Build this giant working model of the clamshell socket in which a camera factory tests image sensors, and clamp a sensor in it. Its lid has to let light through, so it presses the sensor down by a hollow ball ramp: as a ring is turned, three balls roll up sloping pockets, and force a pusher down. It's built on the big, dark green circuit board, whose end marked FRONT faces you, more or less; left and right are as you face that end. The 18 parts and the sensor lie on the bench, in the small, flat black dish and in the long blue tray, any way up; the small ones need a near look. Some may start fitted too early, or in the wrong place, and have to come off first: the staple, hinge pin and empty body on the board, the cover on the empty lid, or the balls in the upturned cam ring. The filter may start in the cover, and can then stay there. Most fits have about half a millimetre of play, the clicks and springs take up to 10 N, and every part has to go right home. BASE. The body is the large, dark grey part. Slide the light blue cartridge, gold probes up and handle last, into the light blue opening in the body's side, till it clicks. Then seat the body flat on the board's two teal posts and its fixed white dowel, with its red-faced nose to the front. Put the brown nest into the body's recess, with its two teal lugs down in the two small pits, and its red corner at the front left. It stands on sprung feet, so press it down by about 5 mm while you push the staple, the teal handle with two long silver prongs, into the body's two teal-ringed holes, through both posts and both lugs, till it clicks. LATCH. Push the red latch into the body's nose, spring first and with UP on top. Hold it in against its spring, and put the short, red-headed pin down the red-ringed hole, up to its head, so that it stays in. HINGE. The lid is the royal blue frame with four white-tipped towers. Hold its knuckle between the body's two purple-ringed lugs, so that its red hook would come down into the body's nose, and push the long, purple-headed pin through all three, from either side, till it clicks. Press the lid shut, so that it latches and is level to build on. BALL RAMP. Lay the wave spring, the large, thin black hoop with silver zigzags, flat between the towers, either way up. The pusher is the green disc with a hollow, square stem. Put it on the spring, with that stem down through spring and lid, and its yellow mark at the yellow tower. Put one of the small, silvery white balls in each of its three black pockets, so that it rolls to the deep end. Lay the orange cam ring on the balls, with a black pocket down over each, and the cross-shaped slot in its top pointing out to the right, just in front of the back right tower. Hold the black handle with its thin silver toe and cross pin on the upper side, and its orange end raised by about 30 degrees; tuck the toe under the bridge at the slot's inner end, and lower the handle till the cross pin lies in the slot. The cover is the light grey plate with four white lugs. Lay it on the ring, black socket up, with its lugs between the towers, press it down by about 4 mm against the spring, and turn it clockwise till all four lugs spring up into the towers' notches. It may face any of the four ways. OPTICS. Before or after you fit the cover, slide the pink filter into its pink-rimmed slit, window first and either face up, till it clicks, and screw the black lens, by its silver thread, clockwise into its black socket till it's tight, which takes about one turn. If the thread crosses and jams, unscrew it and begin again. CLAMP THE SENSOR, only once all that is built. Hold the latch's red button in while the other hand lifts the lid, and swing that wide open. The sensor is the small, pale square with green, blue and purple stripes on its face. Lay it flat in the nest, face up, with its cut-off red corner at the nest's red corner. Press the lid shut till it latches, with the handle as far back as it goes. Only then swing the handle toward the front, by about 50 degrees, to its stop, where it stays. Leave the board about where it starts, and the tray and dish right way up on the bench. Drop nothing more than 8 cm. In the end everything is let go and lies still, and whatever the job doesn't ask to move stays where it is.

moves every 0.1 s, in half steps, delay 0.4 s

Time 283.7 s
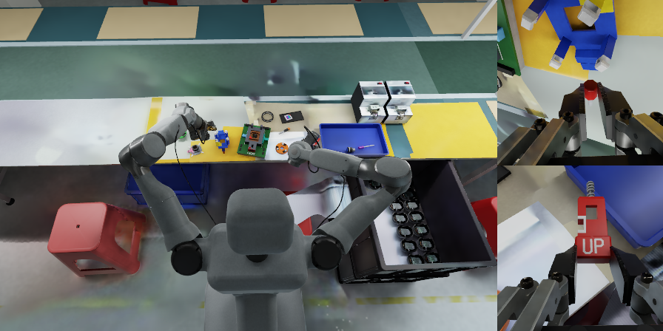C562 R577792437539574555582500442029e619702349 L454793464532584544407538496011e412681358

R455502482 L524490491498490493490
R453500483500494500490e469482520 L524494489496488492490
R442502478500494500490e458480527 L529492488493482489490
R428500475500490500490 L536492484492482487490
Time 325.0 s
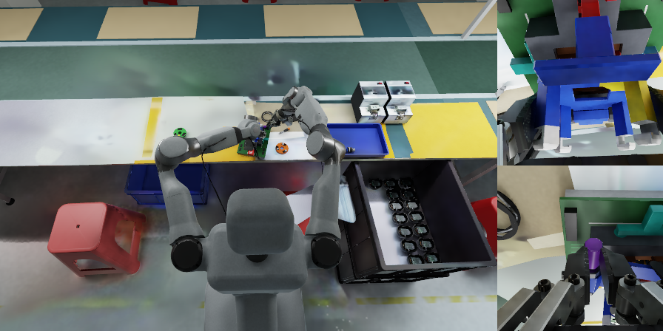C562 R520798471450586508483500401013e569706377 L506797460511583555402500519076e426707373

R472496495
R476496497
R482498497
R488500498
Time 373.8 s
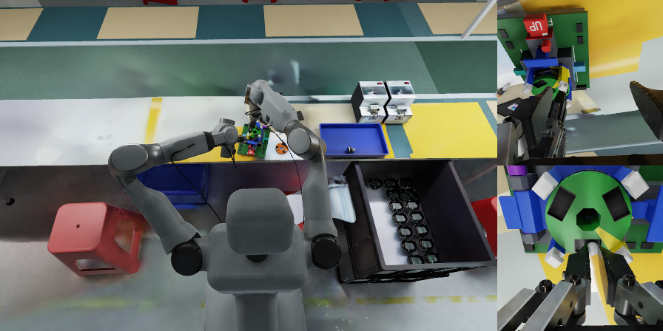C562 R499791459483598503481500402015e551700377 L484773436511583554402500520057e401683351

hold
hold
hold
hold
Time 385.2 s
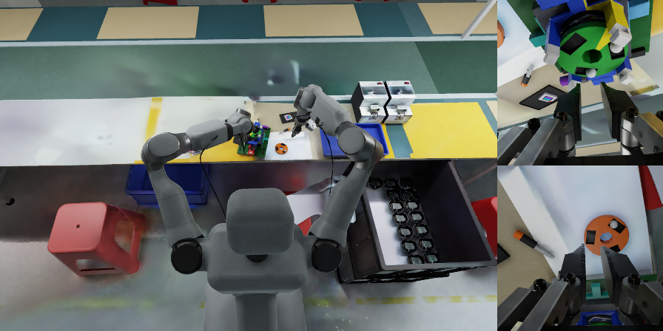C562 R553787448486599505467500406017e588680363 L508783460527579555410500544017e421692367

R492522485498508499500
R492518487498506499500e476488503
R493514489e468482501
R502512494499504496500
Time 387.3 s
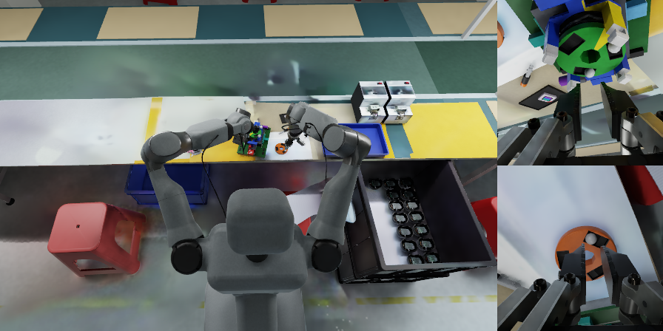C562 R547804441488599505454499411017e577679365 L508783460527579555410500544017e423689366

R496516501
R496514499
R496510499
R496504499
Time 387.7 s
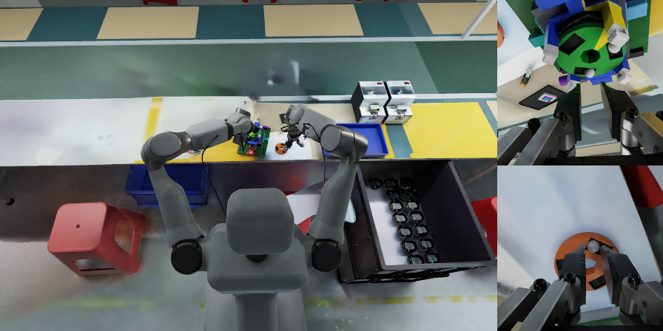C562 R547808441489599505454499411017e576680367 L508783460527579555410500544017e423689366

R494502498
R494502498
R496502499
R496502499
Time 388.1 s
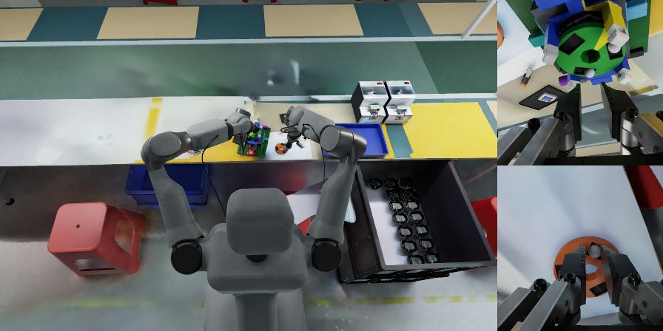C562 R547810442489599505454499411017e576681367 L508783460527579555410500544017e423689366

R496502499
R496502499
hold
hold
R499502497500502500483
R499502497500502500483
R503502499500500500490
R503502499500500500490
R503502499500500500490
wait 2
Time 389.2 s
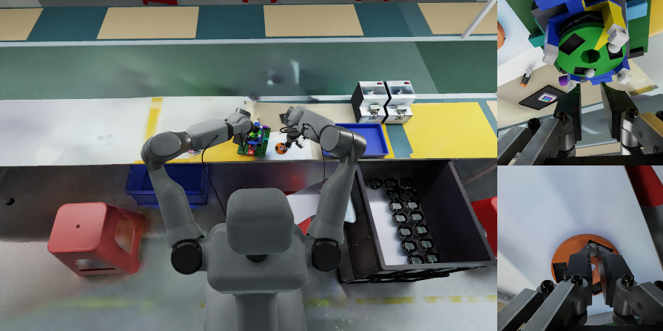C562 R546810442489599505453499412011e576681367 L508783460527579555410500544017e422689366

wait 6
R501472498 L474494490
R498444499 L446486479
R500422508504502501490 L427482477
R501444509 L451488483
R487452508504506501490e488470484 L453490481e471476472
R472448510505508506490e482468484 L442488478e463472463
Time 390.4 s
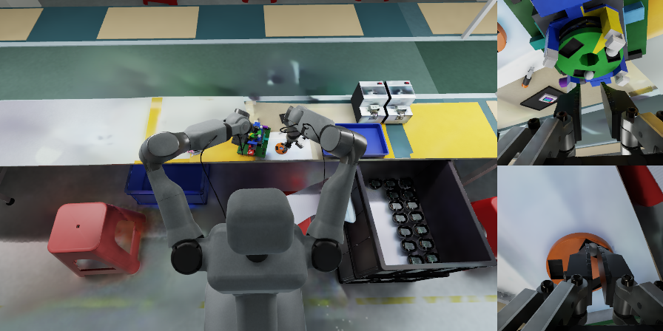C562 R546807440488599504453498412011e576680367 L505782458527579555410500544017e420688365

R467436517509506505490 L425482479
R485454514506506502490 L448488484
R467466513505506504490 L480496492
R450466520506508506490 L497500497
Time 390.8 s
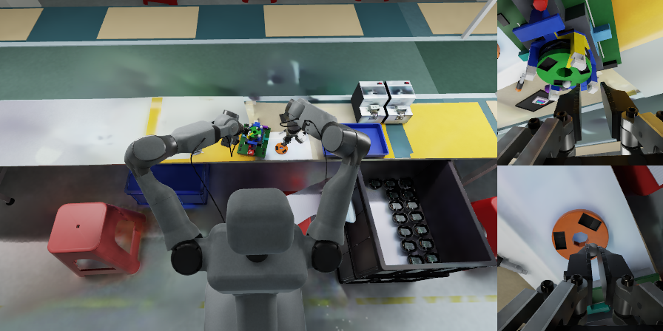C562 R541795442485599507451499413011e575673363 L492779454527579555410500544017e410684358

R438460523506508506490 Le509484497
R463472518505504504490e474488496 Le511482497
R460482519507504504490e473490498
R453486523506508506490
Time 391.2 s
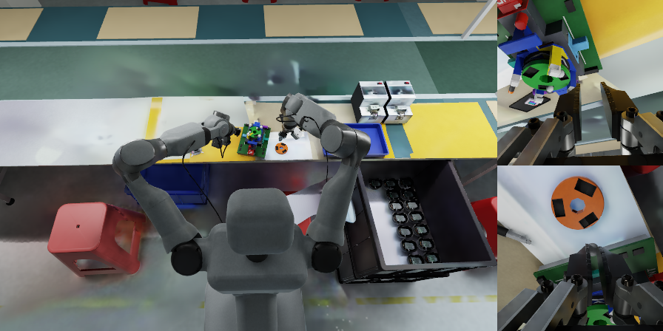C562 R534787445482598512446500416011e572670361 L486777452527579555410500544017e406682354

R438486523506508506490
R459490517505506504490
R462500513505506506490
R463506518506510508490 Le513484498
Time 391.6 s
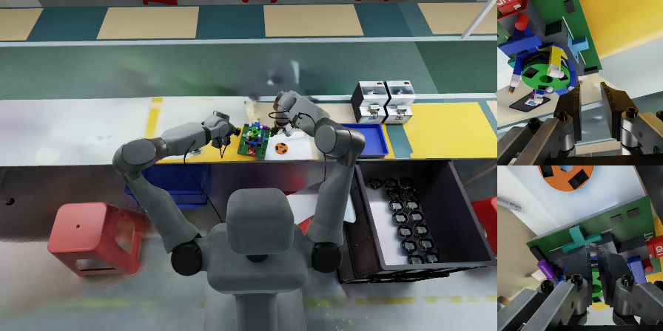C562 R525784448479597516443501418011e568668361 L486777452527579555410500544017e407680353

R460508515506508508490 Le513482498
R467506511505506506490
R474506509505504506490
R481504507
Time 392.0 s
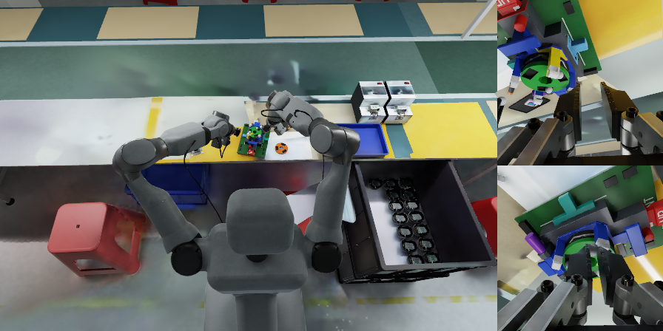C562 R513783452475594521437501422011e565670362 L486778452527579554410501544017e407680353

R495508503
R499510502
R503510503
R503510503 Le511486497
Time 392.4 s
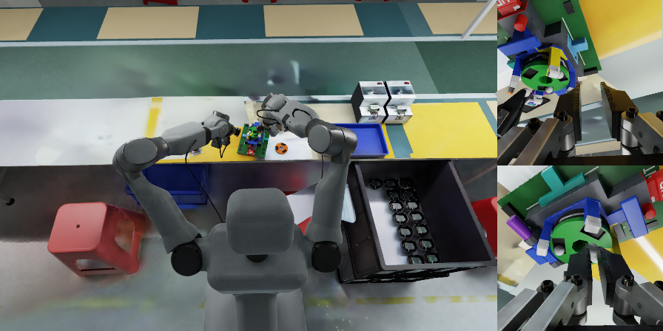C562 R508785453472593525435500424011e564672364 L485777452527579555410500544017e408678353

R503512503 Le511486497
R503512503
R503504503e511508504
R503500503e512504502
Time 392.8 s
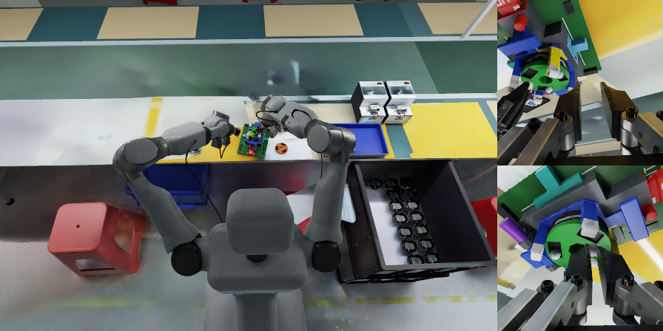C562 R507787453471593525435500424011e564673365 L485778452527579555410500544017e408678353

R503496503
R505496504
R505496504
R505496504
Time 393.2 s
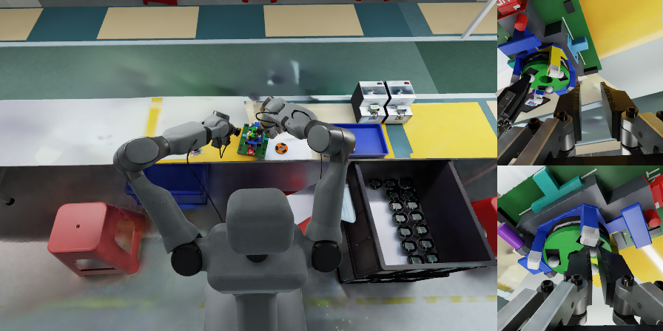C562 R507789453472593525435500424011e565674366 L485777452527579555410500544017e409676353

R503496503
R503496503
R502498501
hold
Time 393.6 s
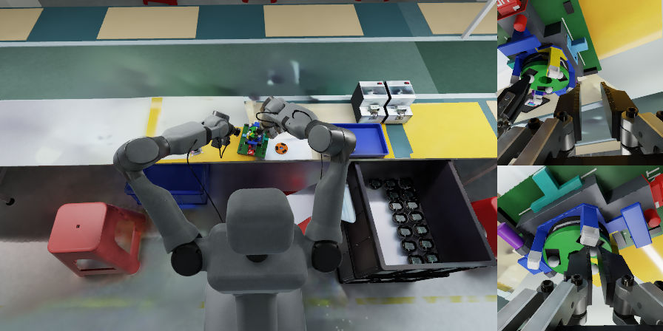C562 R507790453472593525435500424011e565675366 L485778452527579555410500544017e409676353

hold
hold
R500500500500502500540
R500500500500502500540
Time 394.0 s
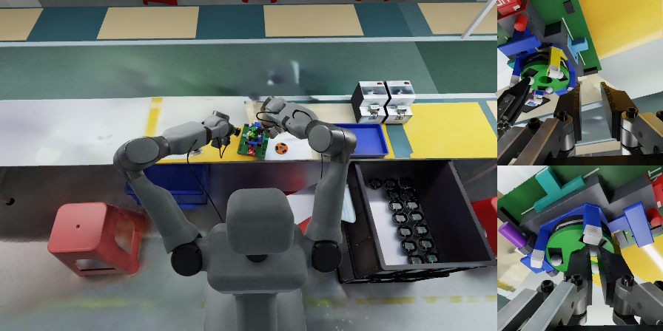C562 R507789454472593525435501424011e565674366 L485777452527579555410500544017e410676353

R500500500500500500540
R500500500500500500540
R500500500500500500537
R500500500500500500524
R500500500500500500510
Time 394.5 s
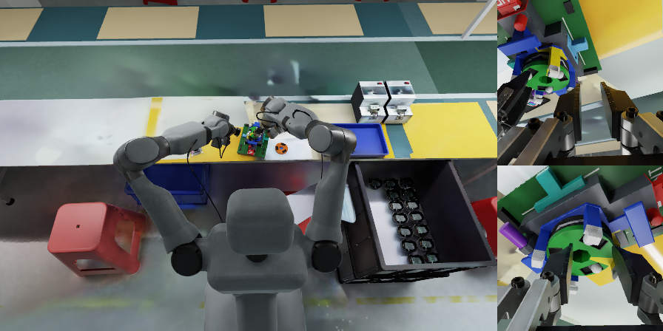C562 R508789454472593525434501425044e565674365 L485777452527579555410500544017e410676353

hold
hold
hold
hold
